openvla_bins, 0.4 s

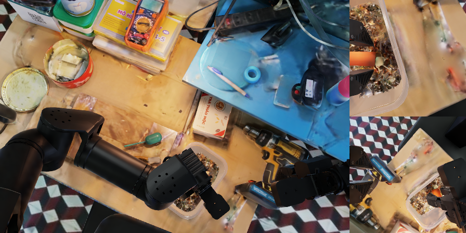R 267 166 870, -17 28 94, -26 -94 23, 22. L 41 201 1048, 0 24 97, -81 57 -14, 43. Camera 1108, 0 -25 -97

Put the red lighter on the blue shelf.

128 128 128 128 128 128 54 129 128 128 128 128 128 0
